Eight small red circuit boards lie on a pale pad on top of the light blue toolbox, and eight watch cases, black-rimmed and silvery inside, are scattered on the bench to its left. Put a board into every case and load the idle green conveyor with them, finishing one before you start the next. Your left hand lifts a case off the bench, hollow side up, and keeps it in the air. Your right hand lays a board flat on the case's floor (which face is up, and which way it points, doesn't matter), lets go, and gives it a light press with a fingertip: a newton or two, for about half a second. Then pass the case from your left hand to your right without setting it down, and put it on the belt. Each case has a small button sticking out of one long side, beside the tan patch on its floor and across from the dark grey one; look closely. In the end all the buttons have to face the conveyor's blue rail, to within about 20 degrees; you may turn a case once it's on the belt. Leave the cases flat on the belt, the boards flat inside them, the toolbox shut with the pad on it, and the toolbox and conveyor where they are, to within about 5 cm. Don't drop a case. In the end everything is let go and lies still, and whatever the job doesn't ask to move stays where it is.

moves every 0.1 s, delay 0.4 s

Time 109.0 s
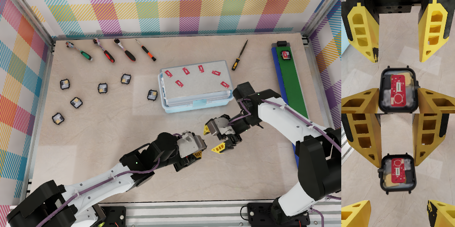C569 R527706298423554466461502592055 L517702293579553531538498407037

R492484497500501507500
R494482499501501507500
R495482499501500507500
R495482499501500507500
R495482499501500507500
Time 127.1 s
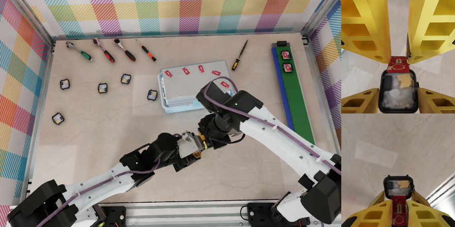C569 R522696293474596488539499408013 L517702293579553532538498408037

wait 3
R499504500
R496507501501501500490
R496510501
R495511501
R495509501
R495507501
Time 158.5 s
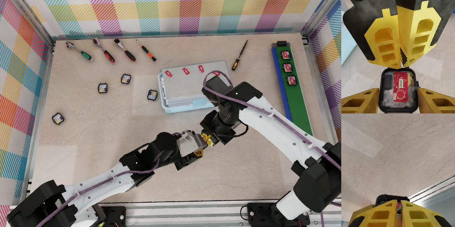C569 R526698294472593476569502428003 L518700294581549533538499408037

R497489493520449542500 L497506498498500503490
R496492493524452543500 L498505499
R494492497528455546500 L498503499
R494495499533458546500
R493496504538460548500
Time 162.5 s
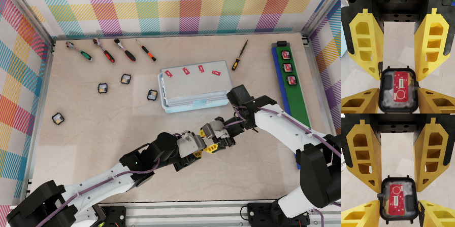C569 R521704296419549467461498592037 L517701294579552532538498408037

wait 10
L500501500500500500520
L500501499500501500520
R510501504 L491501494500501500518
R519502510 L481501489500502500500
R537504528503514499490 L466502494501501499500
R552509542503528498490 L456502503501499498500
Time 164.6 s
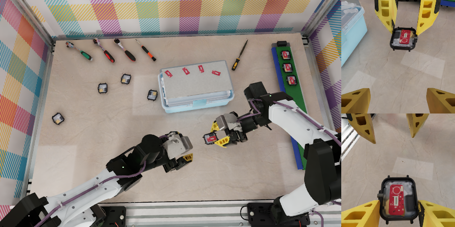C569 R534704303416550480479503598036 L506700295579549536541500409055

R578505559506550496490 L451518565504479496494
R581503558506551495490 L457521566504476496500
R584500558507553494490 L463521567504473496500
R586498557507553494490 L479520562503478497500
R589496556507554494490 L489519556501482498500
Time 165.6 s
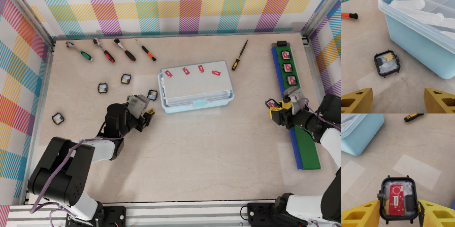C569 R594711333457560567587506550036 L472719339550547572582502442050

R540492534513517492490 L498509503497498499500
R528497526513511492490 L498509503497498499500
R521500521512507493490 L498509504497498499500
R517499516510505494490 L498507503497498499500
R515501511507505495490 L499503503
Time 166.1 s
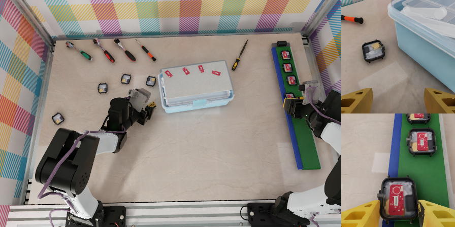C569 R613719341488566574599506510036 L473719344549546574583502444050

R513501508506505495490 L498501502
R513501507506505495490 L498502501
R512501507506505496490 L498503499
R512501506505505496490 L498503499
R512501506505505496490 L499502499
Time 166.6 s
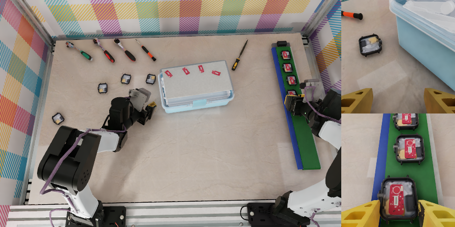C569 R616720345492563577600504507036 L473721344549547574583500445050

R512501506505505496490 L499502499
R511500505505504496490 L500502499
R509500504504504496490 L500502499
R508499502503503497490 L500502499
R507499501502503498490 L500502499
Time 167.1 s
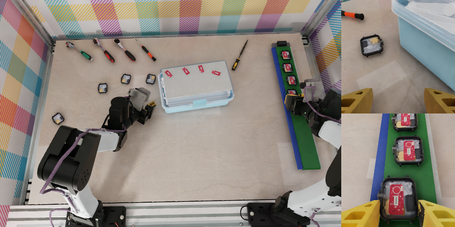C569 R616720346492562578600504507036 L473721345548547574584500445050

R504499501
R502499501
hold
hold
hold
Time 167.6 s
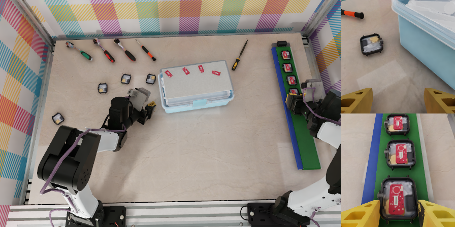C569 R618721346497559580600501504036 L472721345548547574584499445050

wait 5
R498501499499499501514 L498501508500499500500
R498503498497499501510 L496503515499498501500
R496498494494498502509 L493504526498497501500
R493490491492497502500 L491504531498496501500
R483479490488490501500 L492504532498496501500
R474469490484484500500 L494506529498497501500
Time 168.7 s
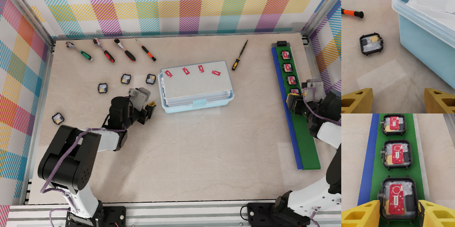C569 R619721346498560580600500502042 L472722346548548573584499446050

R463464495483476498500 L499508524497498501500
R455459500484471496500 L502509520497498501500
R440459501484465495495 L505510516497499501500
R431460499483461495495 L507510514497499501500
R423463499484459494500 L509511512
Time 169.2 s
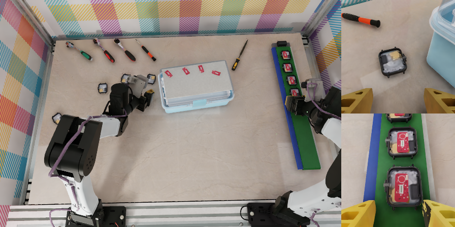C569 R617719344493570571600503507046 L470722359544548576587500450050

R419469498483459494500 L510511511
R416476496484461494500 L509511508
R417476495486462493500 L510510505497501500500
R419475495490465493500 L510508503
R421474495492467494500 L510508501
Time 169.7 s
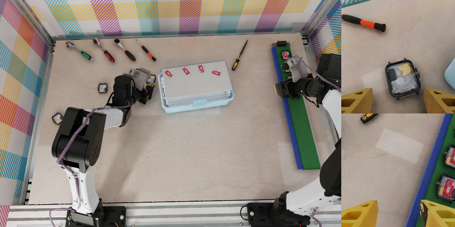C569 R597703351475581553589497546041 L471725367542550576587500451050

R425477495494471495500 L510506499
R428480496495474496500 L509505497
R439490497495481497500 L508504497
R448498498495487498500 L508504497
R466508496495492498500 L508504497
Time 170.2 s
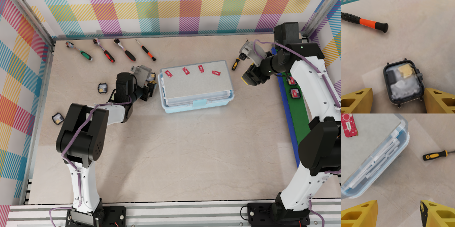C569 R563694359464588532560496580041 L472727370541551575588500452050

R478513495495496499500 L507504497
R489511494495497499500 L504504497
R493508495496498500500 L501504498
R493506495497498500500 L500504498
R493503494497498501500 L500504498
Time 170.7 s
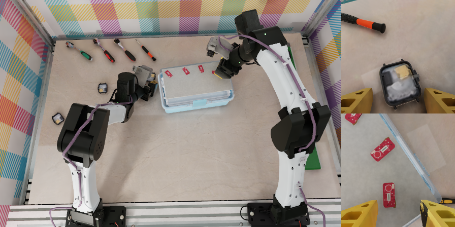C569 R541694363462590522542495591041 L473727370542551575587499452050

R493502492497498501500 L500504498
R493505491496498501500 L500504498
R493505491496498501500 L500504498
R493504491496498501500 L500504498
R493504491497498501500 L500503498
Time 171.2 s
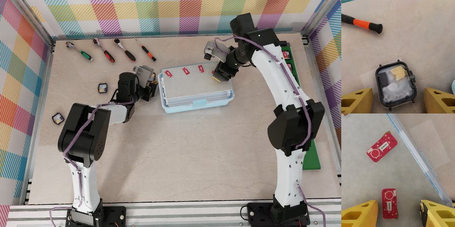C569 R541699363464591519542497591041 L474727370542551575587499451050

R493504492497498501500 L500503498
R493504491496498501500 L500503498
R493504491496498501500 L500503498
R493504491496498501500 L500503498
R493503492497498501500 L500503499
R494503492497498501500 L500503499
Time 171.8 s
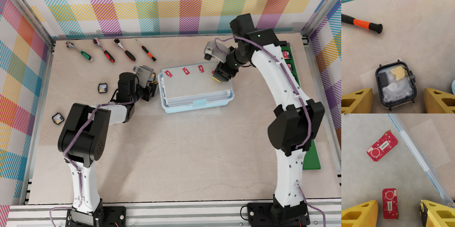C569 R541699363464591519542498591041 L474727370542551575587499451050

R494503493497498501500 L500503498
R494503494497498501500 L500503499
R494503494498498501500 L500503499
R494503494498498501500 L500503499
R494503494497498501500 L500503499
R494503494497498501500 L500503499
R494503494498498501500 L500503499
R494503494498498501500 L500503498
R493503494498498501500 L500503498
R494503494498498501500 L500503498
R494495493497498501500 L499502500499499500500
R494488492497498501500 L499501501499497500500
R492486495499497502500 L500499502499497500500
R492484499503497503500 L500497503499497500500
R496489501503498503500 L501498503
R498493501502499502500 L500499504
R499496500 L499500503
R500499499 L498502503
R500501498500499502500 L498502502
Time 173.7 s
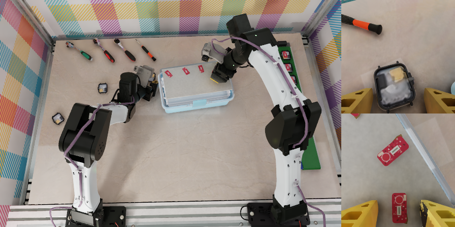C569 R539699361464592516540500591041 L474727370541551575588499452050

R500503498499499501500 L498502502
R500502499 L498502501
R500502498 L497502501
R499502499 L498501501
R499502499 L498502501
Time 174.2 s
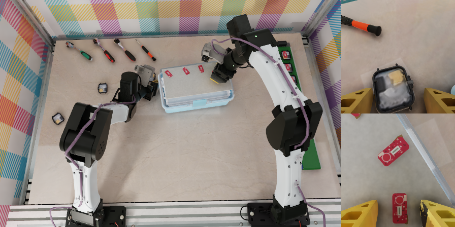C569 R539699361464592517540499591041 L475727371541551576588499453050

R499502499 L498502501
R499502500 L498501501
R499502499 L497501500
R499502499 L498501500
L498502500
L498501500
L497501500
L498501500
L498501500
R500502500499499501460 L498501501500499501460
R500502500499500501460 L498501501500499501460
R501502499499500500482 L497502500500499501462
R501502498499500500489 L497501500500500501462
R501502498499500499489 L497501499500500501462
R501502498499500499489 L497502499
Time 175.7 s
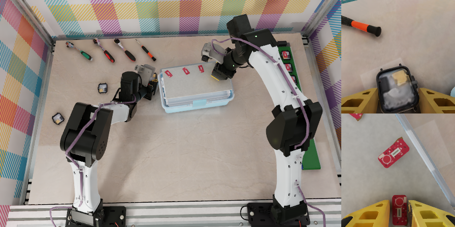C569 R539699362462591517540499592015 L475727371541551576588498453039

R501502499 L497502499
R501502499 L497502499
R502492498500501500490 L495497492
R502482498502502501490 L493492485499501501490
R502472494501509502490 L492486471498505501490
R502462491499516503490 L491480460497510501490
R501462480492529503490 L486475443495519501490
R500462469487540504490 L483471431494528499490
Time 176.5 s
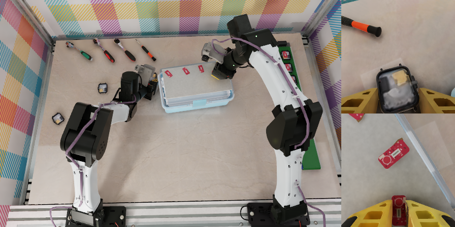C569 R539699362462591517540499592012 L475727371541551576588498453039

R498464458483549504490 L488464423495533498490
R498466454481554503490 L497458420497535496490
R499468456482557502490 L517451425502535494490
R501470458483558501490 L531445431506534492490
R503472459484558499490 L544443441510532490490
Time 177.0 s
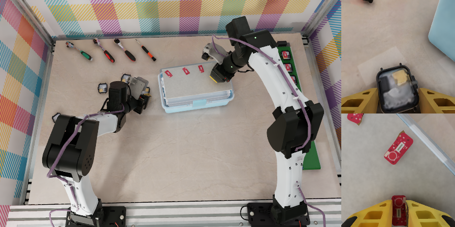C569 R538699355463592512561514578013 L466727352546562564582497443039

R502474460484557498490 L552443447512529490490
R501474463485557498490 L564446451513528489490
R500472464486557498490 L568448455514525488490
R500470465488558498490 L571449461514522487490
R500471464489559498490 L573450464513519486490
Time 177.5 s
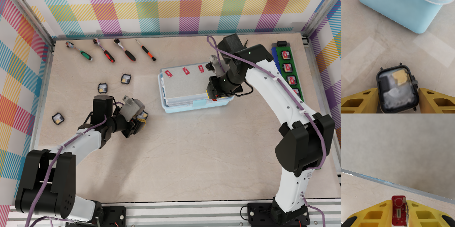C569 R534699332469595500593530521013 L468719324563567539560490421039

R500472461489560496490 L572450470513516485490
R498474461489560495490 L571450475514514484490
R495475466490556495490 L563449483514511483490
R494478469491552496490 L558449489513510482490
R489481476495541498490 L547450498512507483490
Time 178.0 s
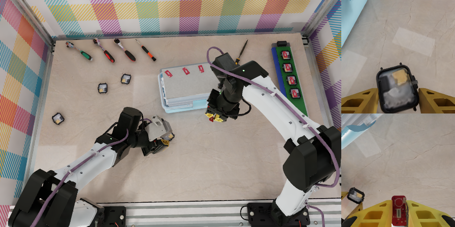C569 R532699313475596489586517453013 L493714303574565518532490406039

R484484480499531501490 L541450503511506483490
R481484489504517503490 L532450508511504483490
R481484496508508505490 L527452511511503483490
R486480505510505506490 L523453512510502483490
R490479508510504506490 L522453512510502483490
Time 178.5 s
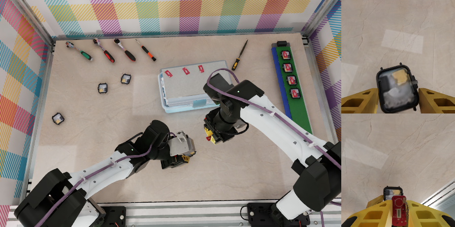C569 R528700296479596481548493413013 L509713291576564507516491402039

R494477511510504506490 L522452512510502483490
R494477511510503506490 L522452511510502483490
R494477510511502506490 L521455510510502484490
R494477510511502507490 L516462506509503486490
R495478510510502506490 L512470503507503489490
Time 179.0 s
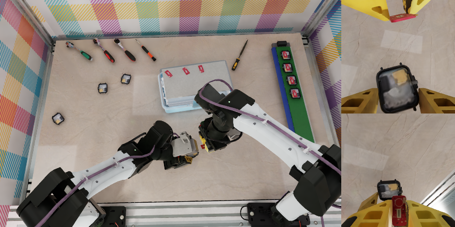C569 R524702291480596479541489409013 L511712291577564506515491402039

R497483508508501504490 L508480502505502492490
R499490506505501502490 L505489501503501496490
R499496506503500500490 L502496500
R499497505
R499498504
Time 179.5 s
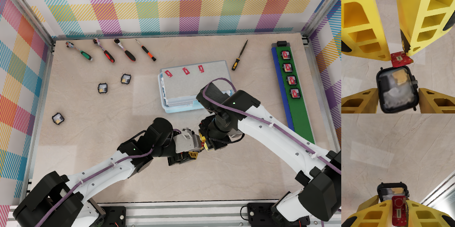C569 R523698292475596485540496408013 L516703294584554510514497401039

R500500502
hold
hold
hold
hold
